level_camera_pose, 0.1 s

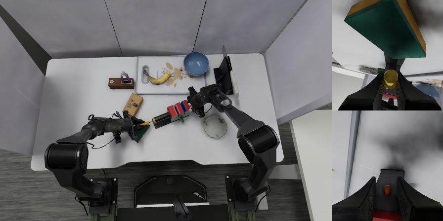R 125 930 317, -20 97 11, 37 18 -91, 29. L -106 931 221, 74 65 17, -37 18 91, 15. Camera 998, 0 95 30, 100 0 0
R531732329480597511537518409029 L473733305574565517463518591015

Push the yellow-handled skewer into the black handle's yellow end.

R531733329480597511537518409028 L475733307574565517464517592000
